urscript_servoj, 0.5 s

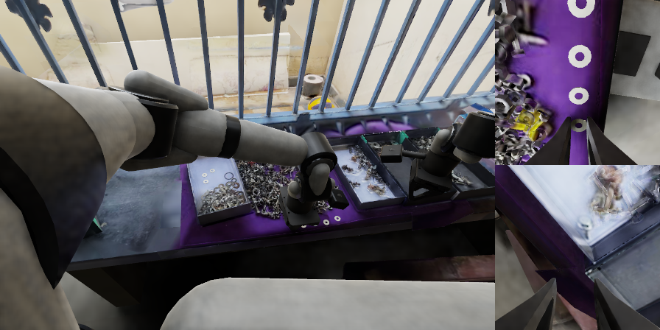R joints -20 80 -27 -128 -3 56 -66, 434 -343 74, 1 0 -100, 89 -46 1, 32. L joints -63 7 -88 -89 61 68 -1, 375 -50 12, 0 0 -100, -99 -17 0, 13. Torso joints 560. Base. Camera 62 61 549, 69 1 -72, 2 -100 1
servoj([-0.3485, 1.3906, -0.4669, -2.2263, -0.0463, 0.9831, -1.1569]) # right
rq_move(165) # right
servoj([-1.1057, 0.1246, -1.5430, -1.5479, 1.0617, 1.1883, -0.0154]) # left
rq_move(217) # left
set_torso([0.560])
set_base([0.000, 0.000, 0.0000])

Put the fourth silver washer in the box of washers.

servoj([-1.1957, 0.2656, -1.4545, -1.7399, 1.2346, 1.2417, 0.1419]) # left
rq_move(232) # left
set_base([0.000, 0.000, 0.0001])
